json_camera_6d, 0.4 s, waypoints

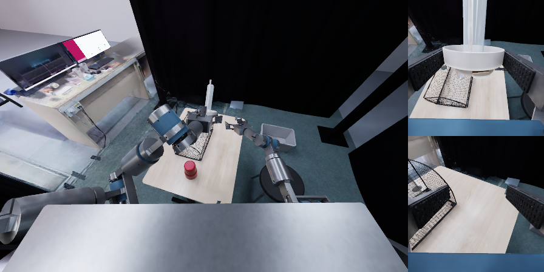R 197 -103 985, -20 -35 91, 97 -20 14, 87. L 17 -108 655, 18 -35 92, 98 15 -13, 84. Base. Camera 917, -1 -62 -78
{"right": {"position": [0.197, -0.103, 0.985], "rotation": [-0.133, -0.915, -0.381, 0.970, -0.198, 0.137], "gripper": 0.087}, "left": {"position": [0.017, -0.108, 0.655], "rotation": [0.094, -0.925, -0.369, 0.979, 0.153, -0.134], "gripper": 0.084}, "base": [0.000, 0.000, 0.000]}

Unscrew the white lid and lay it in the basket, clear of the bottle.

{"right": {"position": [0.197, -0.103, 0.985], "rotation": [-0.132, -0.915, -0.381, 0.971, -0.197, 0.137], "gripper": 0.088}, "left": {"position": [0.017, -0.108, 0.655], "rotation": [0.094, -0.924, -0.369, 0.979, 0.153, -0.134], "gripper": 0.043}, "base": [0.005, -0.001, -0.038]}
